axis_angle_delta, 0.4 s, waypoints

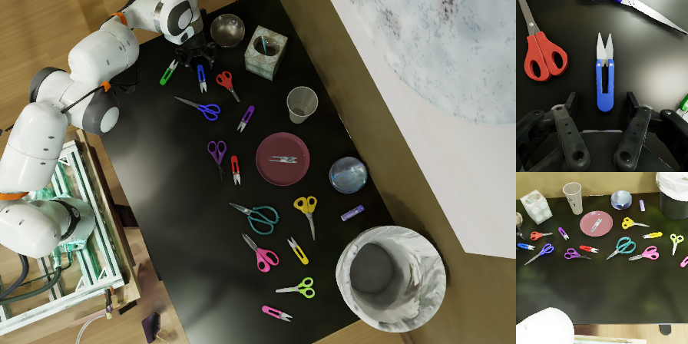R 568 362 10, -8 -43 -90, -98 22 -2, 68. Camera 559 -240 1414, 4 12 -99, 93 -37 -1

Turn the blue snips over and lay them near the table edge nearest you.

position: -0.1 0.1 0.3; rotation: 0.65 0.74 -0.17 0.5; gripper: 2.7
